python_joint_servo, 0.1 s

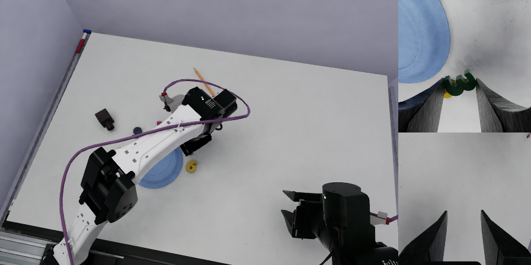R joints 18 62 52 -52 3 100, 249 -200 155, 47 7 -88, 88 11 47, 45. L joints -36 140 127 -84 -20 -82, 375 71 46, 11 33 -94, 73 -67 -15, 37. Camera 145 1 779, 36 7 -93, 19 -98 0
right.servo_j([0.306, 1.084, 0.905, -0.905, 0.058, 1.740])
right.gripper.move(0.045)
left.servo_j([-0.623, 2.441, 2.217, -1.459, -0.341, -1.438])
left.gripper.move(0.037)

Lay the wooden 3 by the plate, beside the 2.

left.servo_j([-0.611, 2.445, 2.240, -1.488, -0.390, -1.451])
left.gripper.move(0.000)
